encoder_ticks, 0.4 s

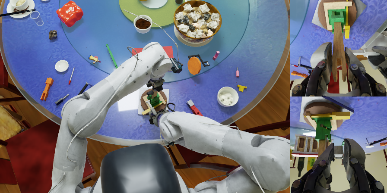R joints -111 72 127 -132 -107 -24 -15, 349 -56 155, 42 26 -87, -50 87 2, 15. L joints -30 -99 31 -51 -47 -14 -83, 460 -53 205, -1 -1 -100, -87 -49 1, 20. Camera 58 -22 1139, 36 1 -93, 1 -100 -1
781,2870,3492,544,836,1779,1882,15,1708,924,2400,1467,1512,1885,1104,20

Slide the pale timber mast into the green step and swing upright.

708,2894,3463,556,817,1780,1957,0,1707,922,2403,1470,1512,1884,1104,0
